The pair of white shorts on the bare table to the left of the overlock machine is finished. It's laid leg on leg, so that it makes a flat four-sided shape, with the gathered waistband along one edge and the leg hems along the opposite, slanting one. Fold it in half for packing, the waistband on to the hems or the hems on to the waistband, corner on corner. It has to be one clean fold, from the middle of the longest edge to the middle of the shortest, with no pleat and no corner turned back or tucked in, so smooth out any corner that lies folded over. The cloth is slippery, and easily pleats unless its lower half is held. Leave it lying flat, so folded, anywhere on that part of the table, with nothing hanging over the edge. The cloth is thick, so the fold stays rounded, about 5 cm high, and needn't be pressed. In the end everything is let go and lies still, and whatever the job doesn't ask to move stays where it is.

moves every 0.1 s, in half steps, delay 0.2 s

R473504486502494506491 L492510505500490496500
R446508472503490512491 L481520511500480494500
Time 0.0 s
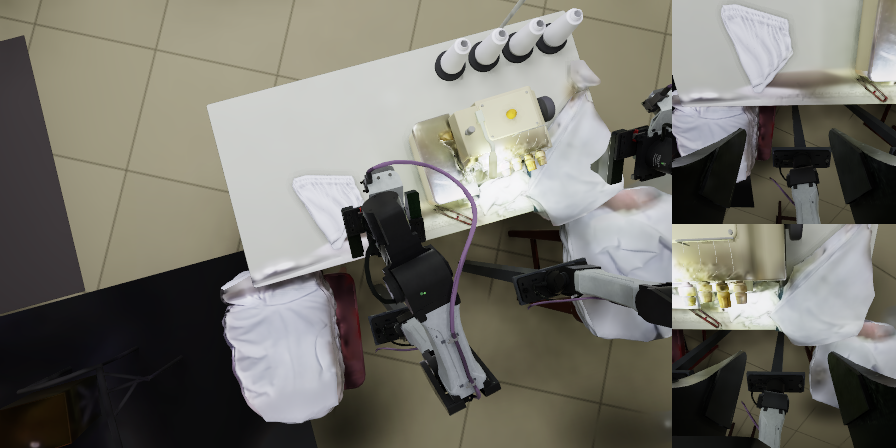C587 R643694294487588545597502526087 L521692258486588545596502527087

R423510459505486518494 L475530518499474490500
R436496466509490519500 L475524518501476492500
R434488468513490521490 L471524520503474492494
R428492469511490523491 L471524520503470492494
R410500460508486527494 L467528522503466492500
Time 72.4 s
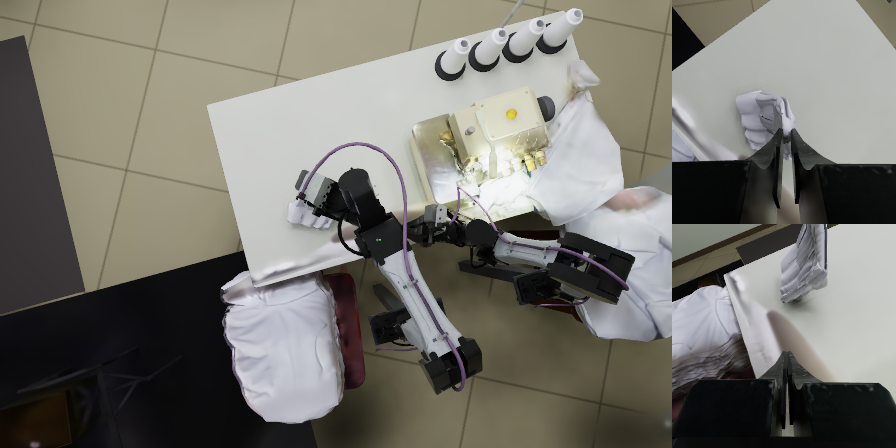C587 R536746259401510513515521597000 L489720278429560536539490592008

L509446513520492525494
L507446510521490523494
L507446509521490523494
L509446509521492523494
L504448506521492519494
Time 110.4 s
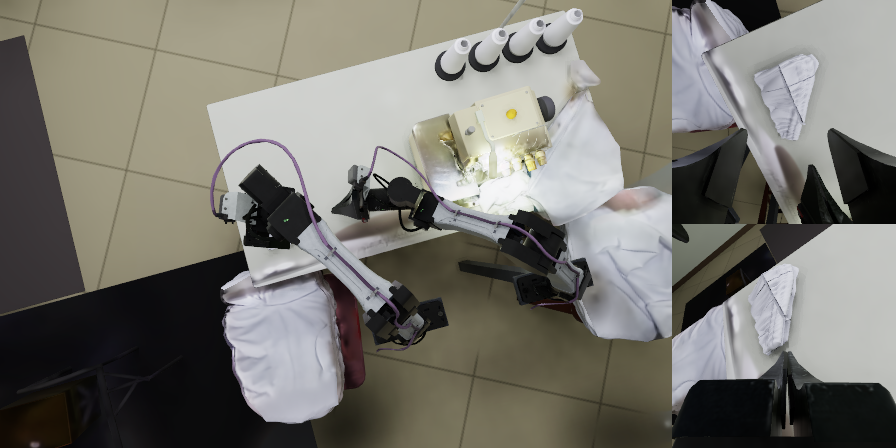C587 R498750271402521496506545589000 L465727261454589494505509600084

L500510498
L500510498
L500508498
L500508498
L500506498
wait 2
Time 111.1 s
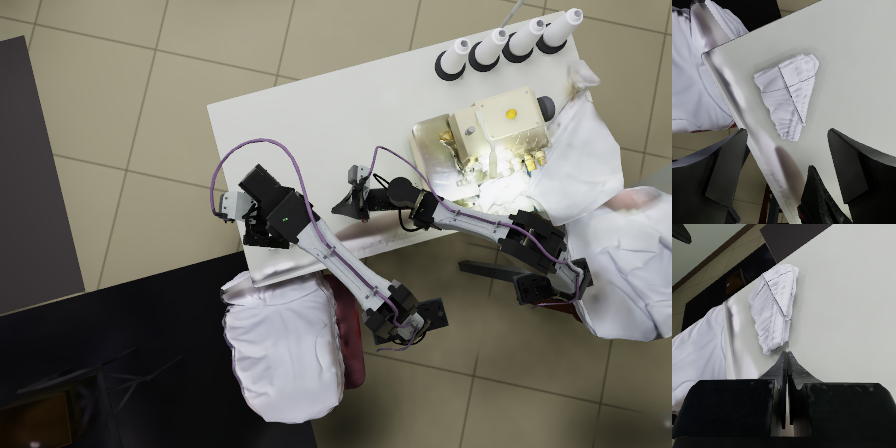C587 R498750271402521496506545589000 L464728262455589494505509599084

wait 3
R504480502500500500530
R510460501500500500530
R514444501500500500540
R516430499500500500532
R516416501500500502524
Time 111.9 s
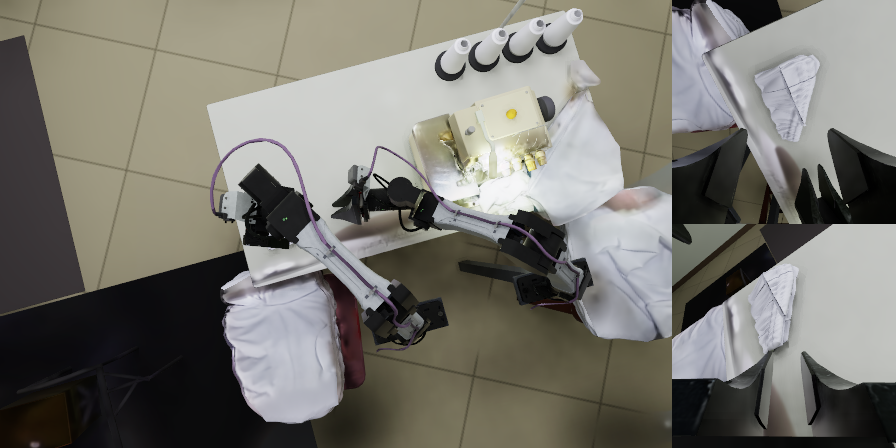C587 R498750271402521496506545589033 L464728261455589493505510599084

R516410503502500504508
R514428503
R514442501500500500522
R514450499498498500522
R516448499498498500513
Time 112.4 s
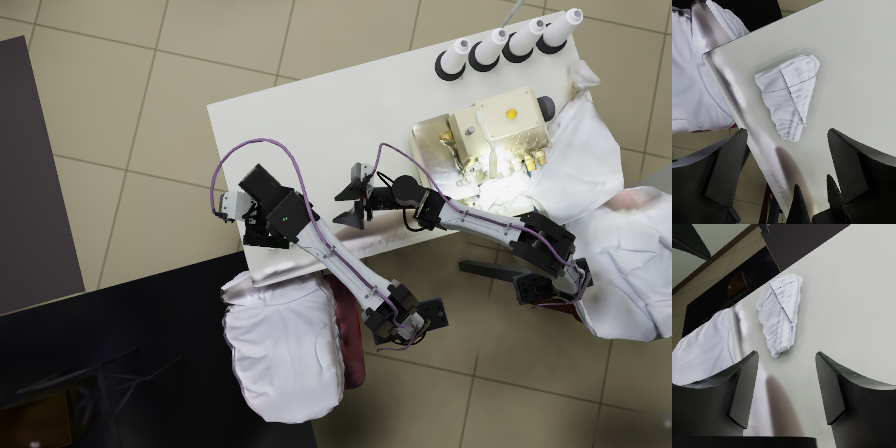C587 R499743271402520497506545589061 L464728261455589493505510599084

R516438499
R514432499
R514434497
R512442495
R510450495
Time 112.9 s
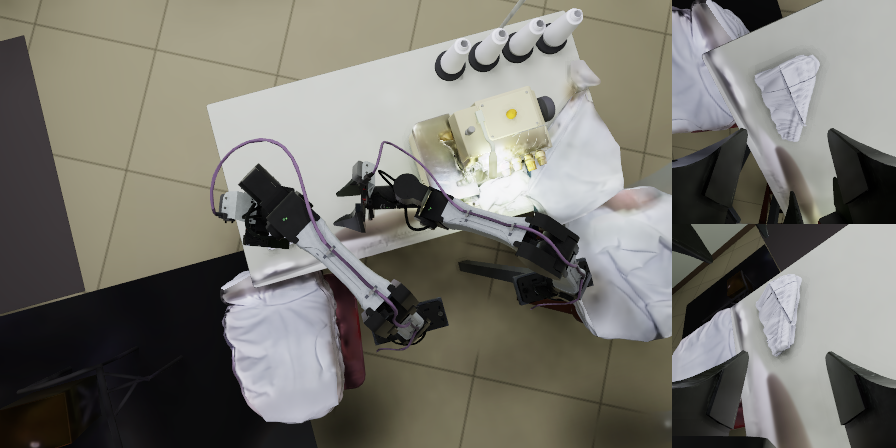C587 R500741272402521497507545589083 L464728261455589493505510599084

R510452495
R510454495
R510452495
R508456497
R506470496
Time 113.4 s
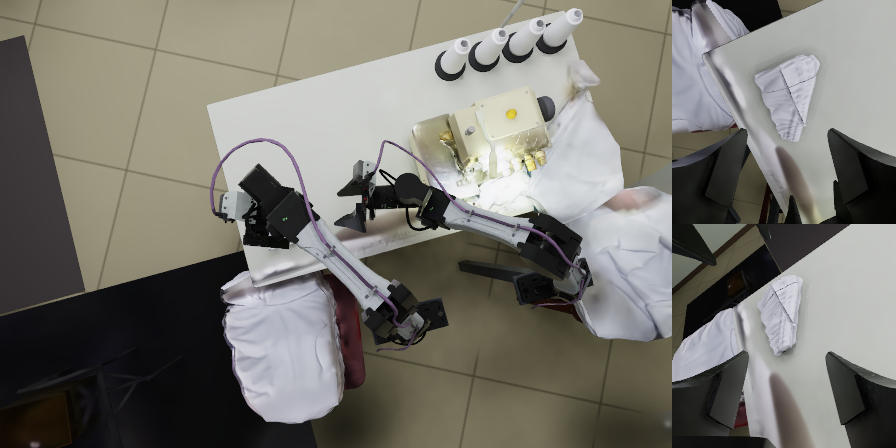C587 R501739271402522497508546589083 L464728261455589493505510599084

R502492498
R500510498
R500512498
R498510500
R498508500
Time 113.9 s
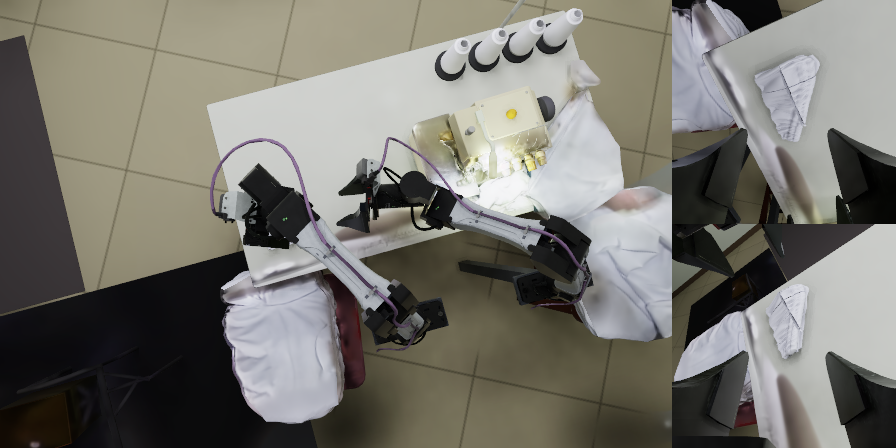C587 R502733271402520496505545589083 L464728261455589493505510599084

R498508500
R498506500
R498508500
R498506500
R498506500
R498506500
R498506500
R498506500
R498506500
R498506502
R500506502
R500506502
R498506500
R498506500
R500506502
R500506502
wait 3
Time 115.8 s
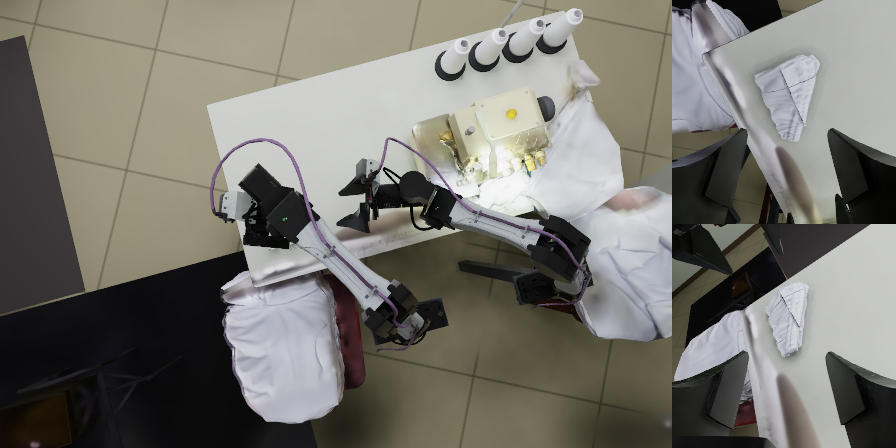C587 R502734271402520496506546589083 L464728261455589493505510599084

hold
hold
hold
hold
hold
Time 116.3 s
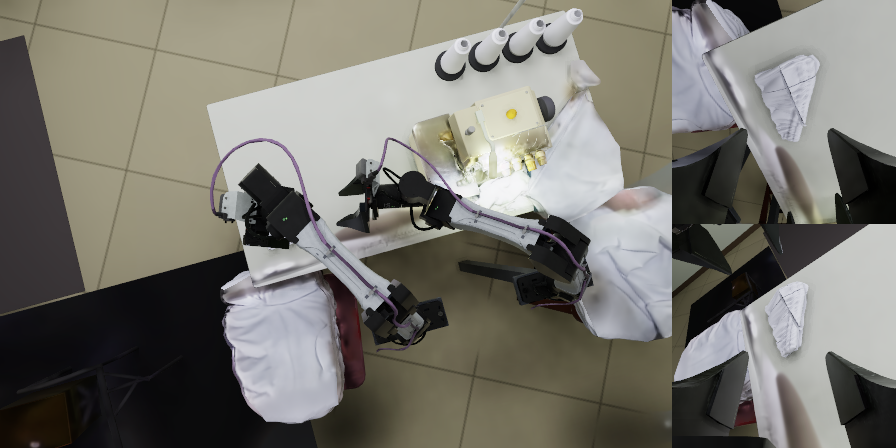C587 R502734271402520496506546589083 L464728261455589493505510599084

done
